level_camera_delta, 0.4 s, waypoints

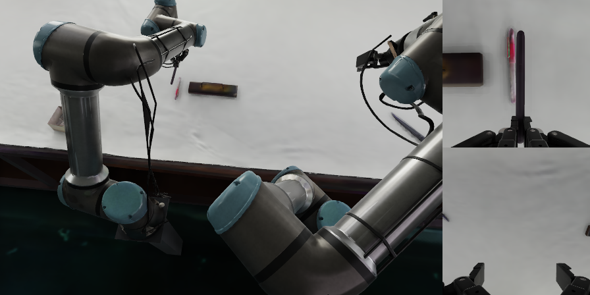R 438 517 524, 6 87 50, -100 2 9, 88. L -189 872 898, 0 100 0, -99 0 11, 9. Camera 954, 2 88 47, 100 -2 0

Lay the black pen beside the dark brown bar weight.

L653502497500499500491
